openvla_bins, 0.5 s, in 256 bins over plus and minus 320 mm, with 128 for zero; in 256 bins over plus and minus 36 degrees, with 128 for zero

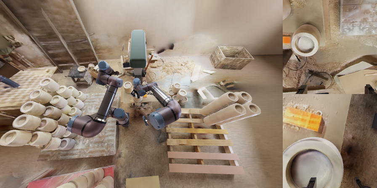R -49 23 1210, 0 51 86, 25 83 -50, 60. L -316 -219 1040, -3 3 100, -100 0 -3, 88. Camera 1534, 0 -51 -86

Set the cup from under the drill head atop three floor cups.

129 128 129 128 128 128 175 128 128 128 128 128 128 255
